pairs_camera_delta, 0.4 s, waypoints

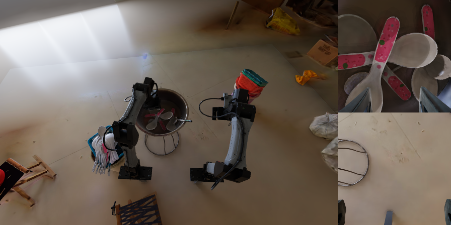R 298 13 779, 2 8 100, 100 3 -2, 98. L -85 -28 927, 29 39 87, 95 -6 -30, 47. Camera 1352, 0 -52 -85

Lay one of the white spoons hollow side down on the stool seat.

L: position x=-3 y=+1 z=+18 rotation rx=+6.7 ry=+12.2 rz=+24.1 grip=+1
